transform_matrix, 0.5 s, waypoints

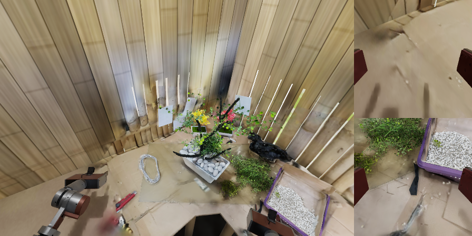R 340 -383 149, 70 -37 -61, -47 -88 0, 84. L 550 422 114, 73 1 -68, 1 -100 0, 84. Base. Camera 60 1 930, 76 0 -65, 0 -100 0
right matrix: 0.540 -0.466 0.701 0.340 -0.289 -0.885 -0.366 -0.383 0.790 -0.005 -0.613 0.149; gripper: 0.084
left matrix: 0.680 0.011 0.733 0.550 0.008 -1.000 0.007 0.422 0.733 0.002 -0.680 0.114; gripper: 0.084
base: 0.000 0.000 0.000

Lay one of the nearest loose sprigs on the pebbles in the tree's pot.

right matrix: 0.541 -0.464 0.701 0.340 -0.288 -0.886 -0.364 -0.383 0.790 -0.004 -0.613 0.149
left matrix: 0.681 0.010 0.732 0.550 0.007 -1.000 0.007 0.422 0.732 0.000 -0.681 0.114
base: 0.025 0.001 0.008
